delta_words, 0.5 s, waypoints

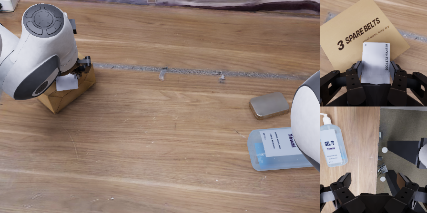R 267 579 284, 0 100 -3, -7 -3 -100, 85. L -239 784 644, -11 92 38, 98 4 19, 50. Camera 889, 0 82 57, 100 0 0

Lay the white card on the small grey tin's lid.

L right 106 up 66 near 13 cw 3 close 40
